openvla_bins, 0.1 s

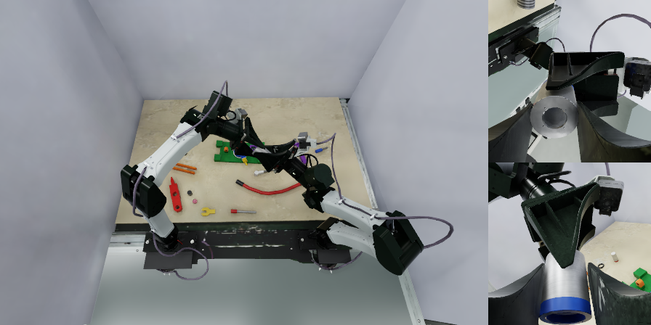R 57 -40 766, -76 -65 -4, 38 -49 78, 44. L 48 -42 772, 86 30 40, 50 -56 -66, 44. Camera 966, -1 -48 -88

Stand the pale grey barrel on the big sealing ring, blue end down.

128 128 128 128 128 128 166 128 128 128 128 128 128 88
